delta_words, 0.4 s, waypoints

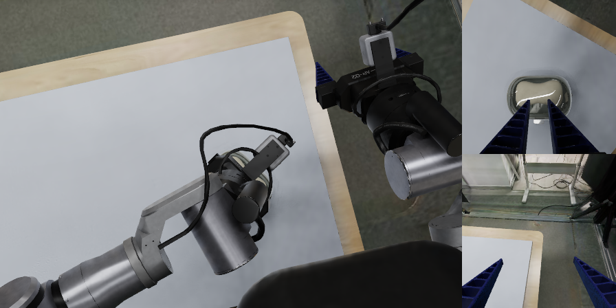R 193 898 327, -28 58 76, 94 2 34, 103. L 26 1011 142, 21 91 36, 71 12 -70, 27. Camera 1125, 0 98 18, 100 0 0

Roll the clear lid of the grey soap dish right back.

L right 3 down 11 away 13 tipnear 9 tipright 1 close 18
